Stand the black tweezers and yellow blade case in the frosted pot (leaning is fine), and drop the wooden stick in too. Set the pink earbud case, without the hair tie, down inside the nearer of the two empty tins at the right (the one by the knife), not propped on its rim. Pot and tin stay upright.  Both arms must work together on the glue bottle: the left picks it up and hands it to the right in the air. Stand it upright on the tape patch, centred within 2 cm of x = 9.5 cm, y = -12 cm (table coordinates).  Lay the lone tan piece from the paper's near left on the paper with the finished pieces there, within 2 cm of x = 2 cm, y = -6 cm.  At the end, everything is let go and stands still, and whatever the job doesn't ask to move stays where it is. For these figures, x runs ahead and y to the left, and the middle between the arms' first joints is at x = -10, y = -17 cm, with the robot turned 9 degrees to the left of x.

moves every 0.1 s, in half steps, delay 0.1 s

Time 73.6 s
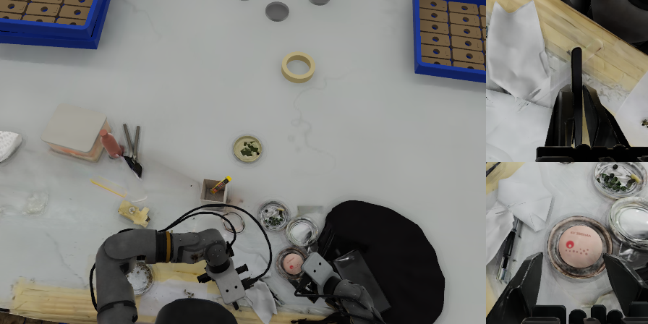C566 R540750291445572543564503577059e572692232 L502751278524584452410500456010e446698290

R508482490500468493495 L506474525488478491500
R507482489499466491495 L504474526488476488500
R508484490501468490493 L504476526489478490500
R507486489501468490491 L504476526489478490500
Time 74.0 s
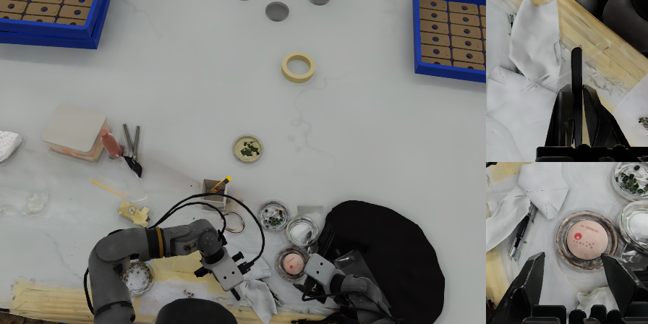C566 R542749288442576530549504587055e573690234 L502748282534580450418500443010e443698289

R509488488501466490493 L505474527488476488500
R507488489501466490500 L503474528491476489500
R507490489501466490494 L505472527490476487500
R508490486503466489495 L505472527492476486500
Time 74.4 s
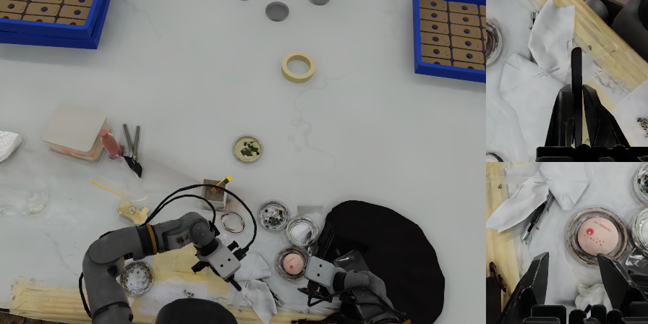C566 R543748285441579517532504595046e573689236 L502745286544575451426500433010e440698288

R509490488504468491500 L503474528492476486500
R509492488504466491494e499506506 L504472530493476488500
R507492489504464491495e500510507 L506470532492474486500
R507492493505466490500 L503472531493474488500e484508489
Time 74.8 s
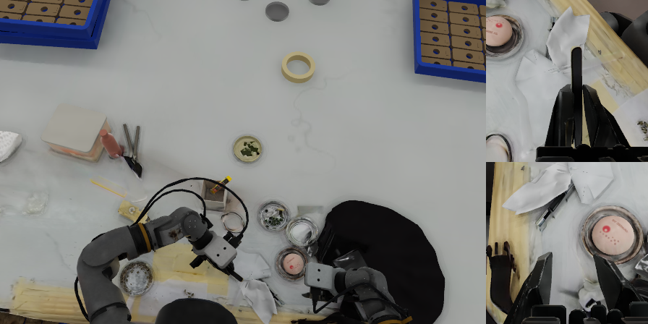C566 R544748281443582505514504599039e573689237 L502742290555569453435500424010e437698287

R510490494507466489494 L501474532493474485500e483508487
R508492490505464490495 L502470534495474484500
R504494488505466492500 L501470532496476486500
R504496488506466491495 L503470531496476486500
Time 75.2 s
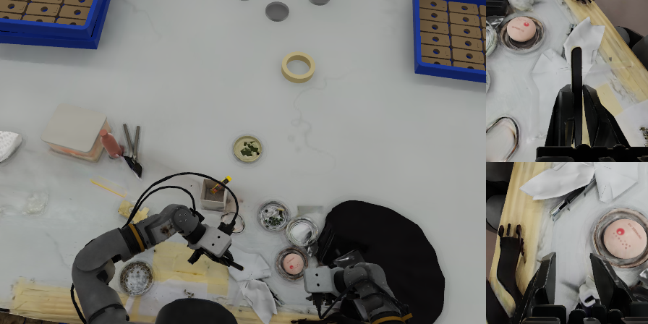C566 R545747279448585494495503600033e573690239 L501739295566563459447500415010e434699285

R503498486506464491495 L501470532495474484500
R504498491506466491500 L500472531496476486500
R503498489506466491494 L501472532496474486500
R504500488506464491495 L501470532495474484500
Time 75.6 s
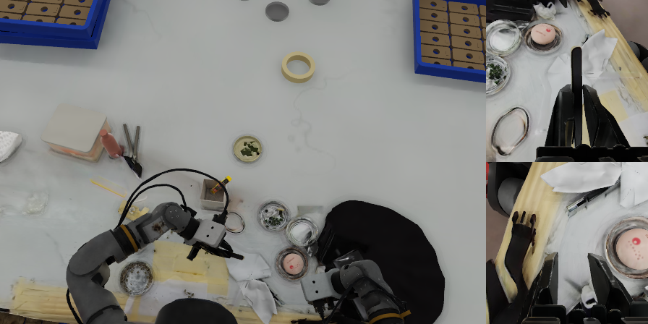C566 R546748276453587486477503597028e572691240 L501735300575557467460500409010e432699283

R504500488506466491500 L500472531496476486500
R503500489507464493500e501488513 L500470531498476485500
R503502486507462493500e501484513 L499468533499474484500
R502502487507466493500 L499470529499476484500
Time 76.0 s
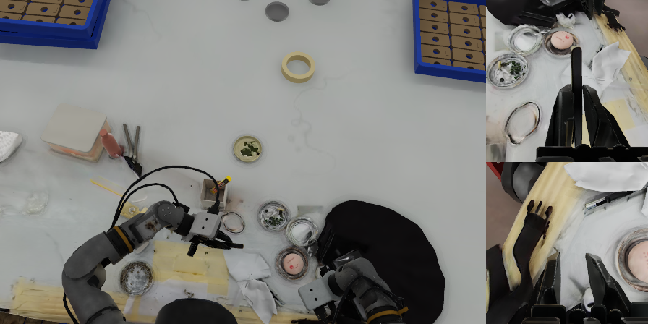C566 R547749273461590479459503591024e572690241 L500732305583551477473500404010e430699281

R501504486506466494500 L501468528499476484500
R503502489507464493500 L501468528501476483500
R502502492509466495500 L500470526499478484500
R502504492509468495500 L500470526502478485500
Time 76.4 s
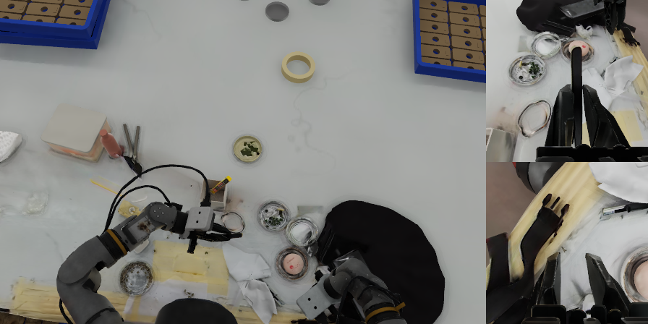C566 R547750270469592475443503582024e572690242 L500729309589544489488500401010e428700279

R500504493509470495500 L499470524502480485500
R500502496507470496500 L498470523503482486500
R500502496507472496500e500488512 L501472521503484486500
R501502497508476498500e500486512 L500472519504484488500e494510490
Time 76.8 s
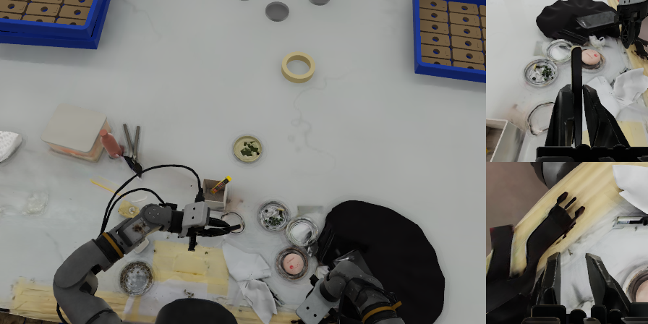C566 R547751269476593473430503572024e572690243 L499727312592538499499500400010e426700277

R502502492505478497500 L499474517504486488500
R499504494504480500500 L498474520505486490500
R500500500506480499500 L499478517505490492500
R498500501504482500500 L501480513505490492500
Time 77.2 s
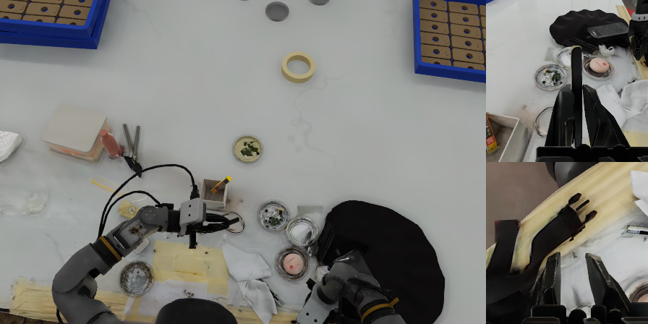C566 R548753267481594472423503563024e572689244 L498725315594533507508500400010e425702276

R498498501504484500500 L500480512502490492500
R498498501504486500500 L501482509503492493500
R499498503504486500500 L499482510503492493500
R499498503504486500500 L499482510503494493500
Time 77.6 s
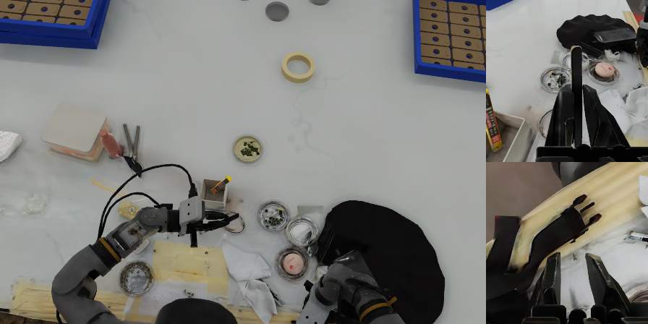C566 R548753267484595472418503558024e572689244 L499724317594531512513500401010e425702275

R499500503504486500500 L497482511503492493500
R499500503504486500500 L497480511505492492500
R499500503504486500500e500492507 L497482511505492492500
R499498503506486501500e500490507 L499480510505492492500
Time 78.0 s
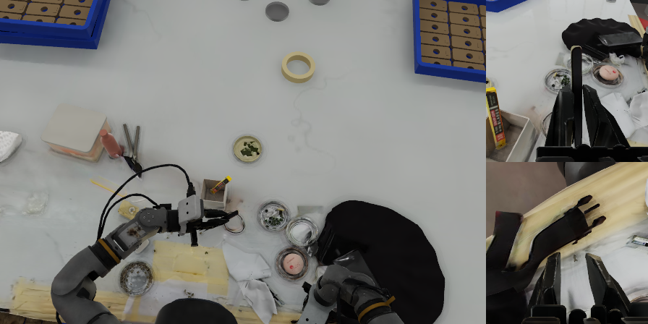C566 R548754267486595473415503553024e572690245 L498723318594529516517500401010e425703275

R500498500504486500500 L499480510505492492500
R499500498503486501500 L498480508505492492500
R500498500504486500500 L499480510505492492500
R499498503504488500500 L498482508504494495500
